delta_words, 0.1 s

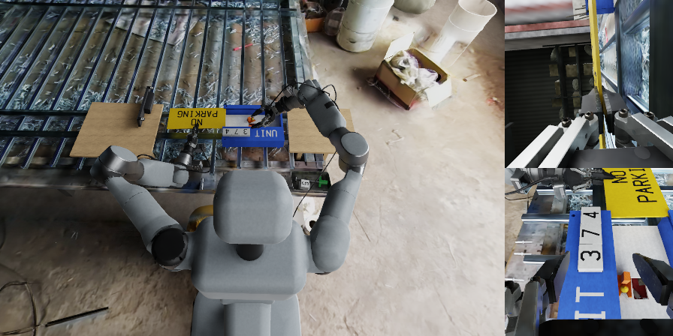R 27 996 849, -76 65 -1, -1 0 100, 70. L -245 1077 888, 17 0 99, 1 100 0, 3. Camera 1206, 2 86 51, 100 -3 0

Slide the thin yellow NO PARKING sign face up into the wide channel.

R right 0 open 1 L right 4 away 3 cw 1 close 3
